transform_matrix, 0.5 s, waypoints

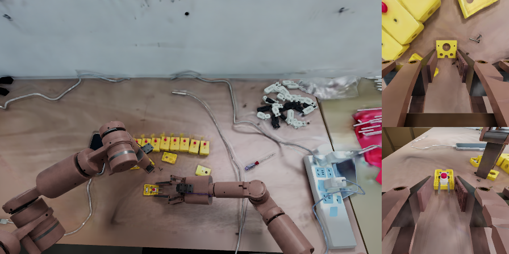R 358 144 17, 0 93 -38, 100 0 0, 32. L 444 202 15, 0 0 -100, -66 -75 0, 29. Camera 266 -5 787, 40 6 -92, 5 -100 -4
right matrix: 0.001 1.000 0.004 0.358 0.377 -0.004 0.926 0.144 0.926 0.001 -0.377 0.017; gripper: 0.032
left matrix: 0.753 -0.658 0.004 0.444 -0.658 -0.753 0.000 0.202 0.003 -0.002 -1.000 0.015; gripper: 0.029

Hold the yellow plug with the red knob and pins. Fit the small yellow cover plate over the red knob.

right matrix: 0.004 1.000 0.004 0.358 0.377 -0.005 0.926 0.144 0.926 -0.002 -0.377 0.017; gripper: 0.025
left matrix: 0.748 -0.664 0.003 0.441 -0.664 -0.748 0.001 0.203 0.001 -0.002 -1.000 0.039; gripper: 0.020
